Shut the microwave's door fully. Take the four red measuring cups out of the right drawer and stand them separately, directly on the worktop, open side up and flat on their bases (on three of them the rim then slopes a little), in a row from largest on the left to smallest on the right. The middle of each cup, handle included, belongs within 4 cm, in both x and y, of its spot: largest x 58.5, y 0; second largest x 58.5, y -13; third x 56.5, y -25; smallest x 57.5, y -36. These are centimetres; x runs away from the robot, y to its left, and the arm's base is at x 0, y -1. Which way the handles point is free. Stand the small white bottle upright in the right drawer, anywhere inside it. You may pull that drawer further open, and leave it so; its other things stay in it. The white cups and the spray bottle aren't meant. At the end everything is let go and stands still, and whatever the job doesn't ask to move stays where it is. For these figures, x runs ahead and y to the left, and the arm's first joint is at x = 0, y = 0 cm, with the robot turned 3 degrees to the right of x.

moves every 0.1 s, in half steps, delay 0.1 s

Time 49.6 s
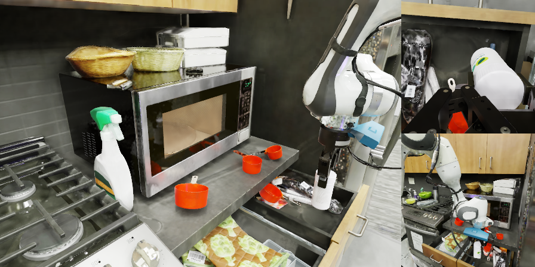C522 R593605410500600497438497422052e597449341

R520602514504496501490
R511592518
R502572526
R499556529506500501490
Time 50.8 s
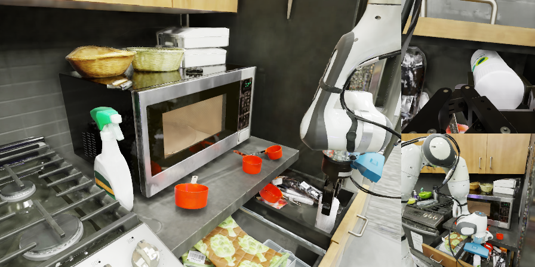C522 R597625409500600497440497420052e596461358

R498508519
R499508513
R499506506
hold
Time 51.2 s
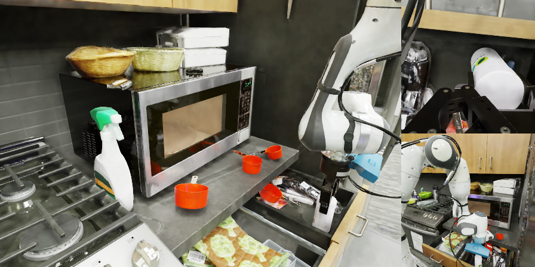C522 R596626411500600499440499420052e596462359

hold
hold
hold
R500498498500500500521
R500498498500500500521
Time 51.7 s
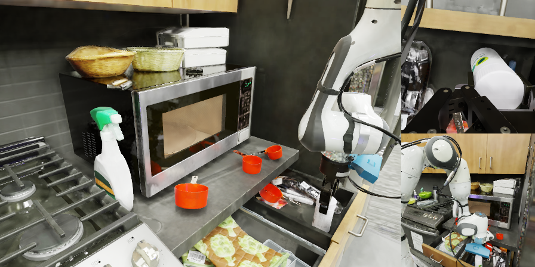C522 R597626412500600499440499420052e596462360

R500498498500500500521
R500498498500500500514
R500482498500500500505
R501464498
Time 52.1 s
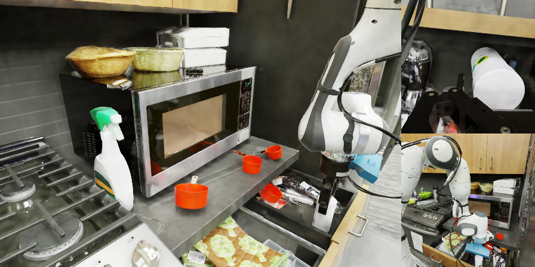C522 R596626412500600499440499420073e596462360

R497436505
R494412508
R473404533495492505500
R454406556492482510500
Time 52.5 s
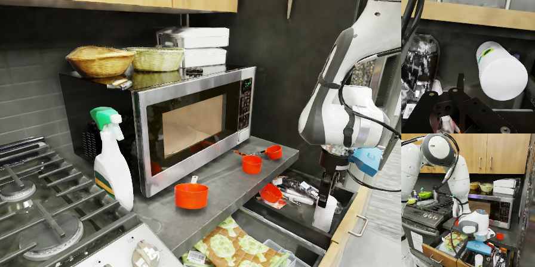C522 R596620415499600501440500420073e596459357

R445424577491476513500
R447446589491472513500
R457472586490472511500
R466492582490474509500
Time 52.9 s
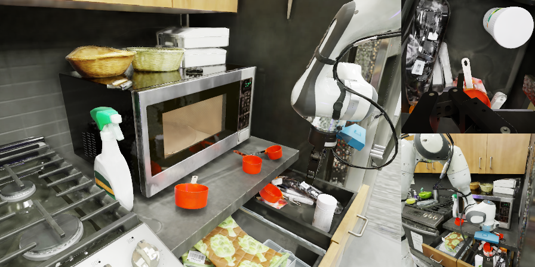C522 R587609427492600500448496414073e597456353

R478512571489476507500
R484524561491480504500
R490530546491484504500
R493530532492486502500
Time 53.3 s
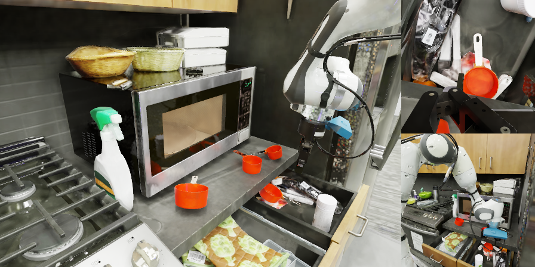C522 R582607438487599498458493410073e598459357

R498522519492490500500
R502514508492494500500
R502508501493496498500
R505504497493496498500
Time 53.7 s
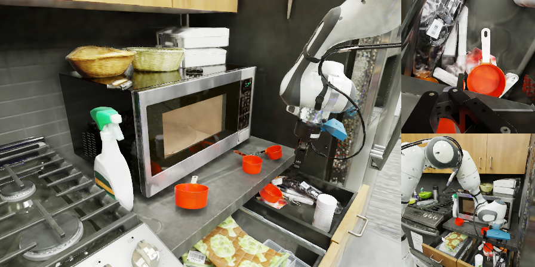C522 R581611441486599497461491408073e598463361

R505502495493496498500
R507502494493496498500
R507502496495496497500
R506502499
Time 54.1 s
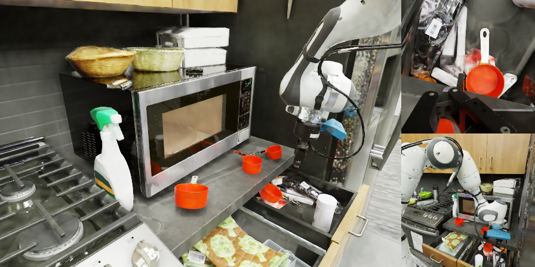C522 R581611441486599495462490408073e598463361

R504502499
hold
hold
hold
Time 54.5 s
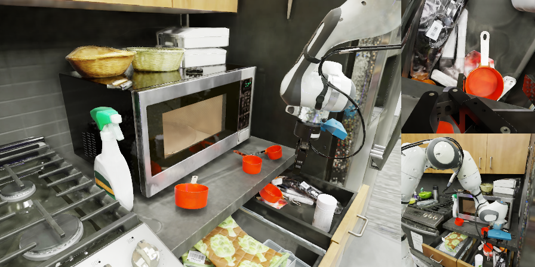C522 R582611441487599494463489408073e598464362

hold
hold
R496516499500500500464
R494534499500500500464
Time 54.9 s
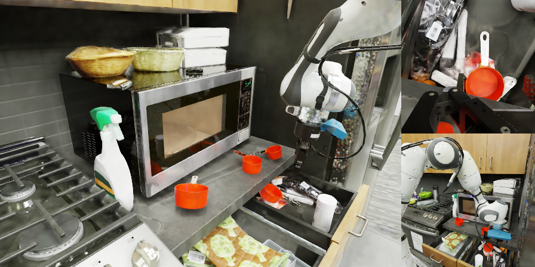C522 R582611441487599493463489408072e598464362

R491558498500498500466
R490574502500498500476
R489584507502496501486
R490588511504496501495
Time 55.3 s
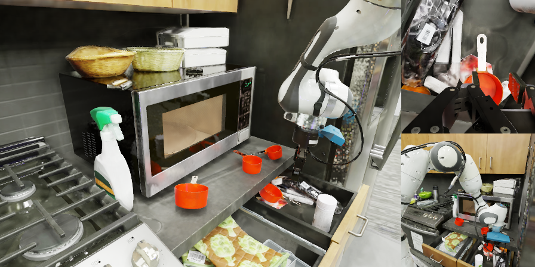C522 R581618439488599491463487408039e598467365

R491586513506496501500
R491578514507494502500
R493560514507494502500
R495548514507496502500
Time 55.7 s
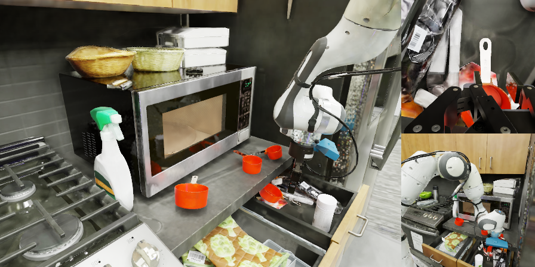C522 R579629438488599490464486408036e597475371

R497540515507496502500
R497532513509496502500
R497528513509496502500
R498520511507498502500
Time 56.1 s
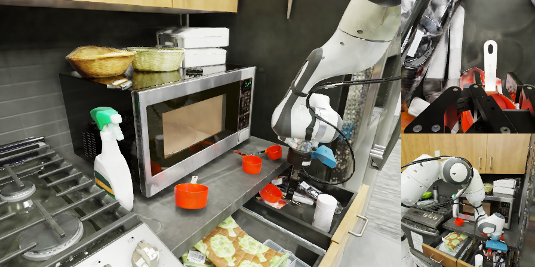C522 R579635439488599490464486408036e596479373

R498518511507498502500
R498518511507498502500
R498520511507498502500
R498516507507498502500
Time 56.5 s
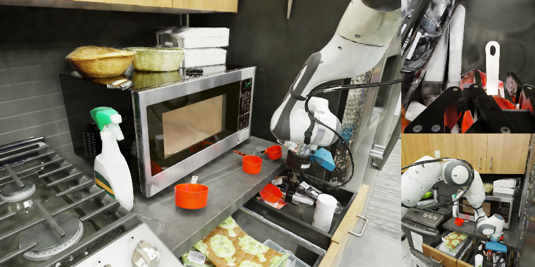C522 R578637439488599490464486408036e596481375

R497512505507498502500
R498508507507498502500
R499504506507498502500
R500502508507498502500
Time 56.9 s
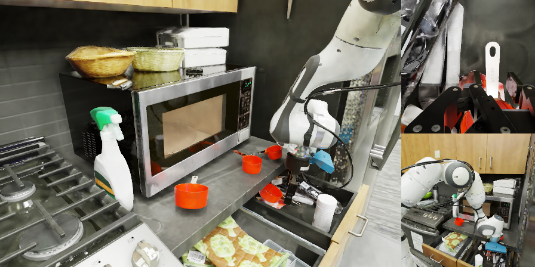C522 R578639438488599490464486408036e596482375

R502502508507498502500
R502502508509498502500
R500502508507498502500
R501502504507498502500
hold
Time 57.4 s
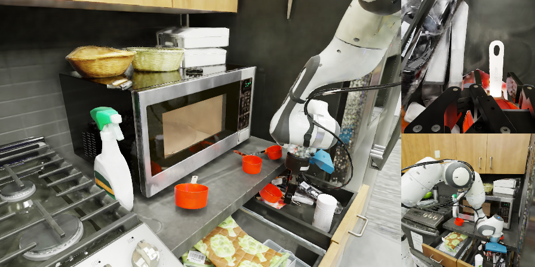C522 R578639439488599492465488407036e596482375

hold
R501498494
R499498496
R499496496
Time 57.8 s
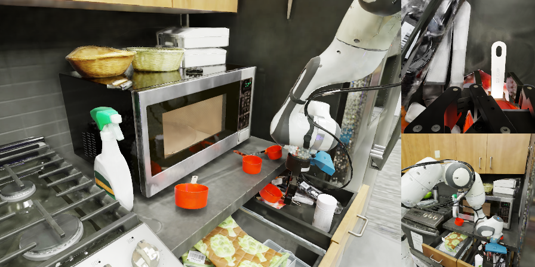C522 R578640440487599493466489407036e597483376

R500496498
R500496498
R500496500
R500494500
R500494500
R500494500
R500496500
R500496500
R501496498
hold
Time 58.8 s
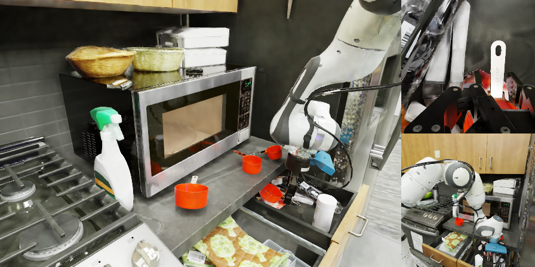C522 R578639440487599494466489407036e597482375

hold
hold
hold
hold
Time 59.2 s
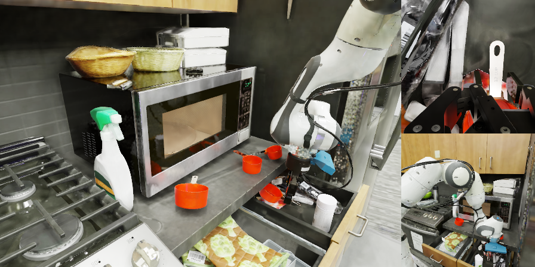C522 R578639439487599493466489407036e597482375

hold
R500500500498500499464
R500500500498500499464
R500500500498500499467
R500500500498500499477
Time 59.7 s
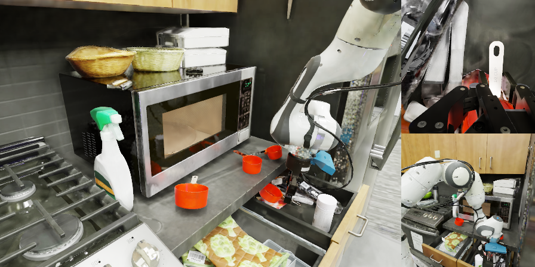C522 R578639439487599493466489407020e597482375

R500500500498500499484
R500500500498500499484
R509492494496500493484
R519484485494498485490
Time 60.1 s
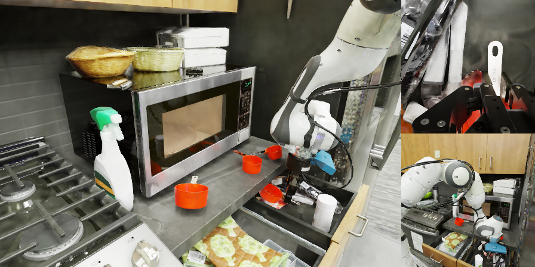C522 R578639439487599493466489407017e596482375

R529476476493496479490
R538470468494492475490
R546464460494490475490
R553460454494488475490
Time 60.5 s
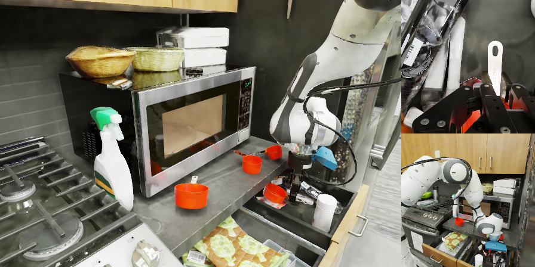C522 R582636437496599489467489406017e591479372

R550446453493492481490
R546436454496494484490
R525402457499504494490
R509372459502512500490
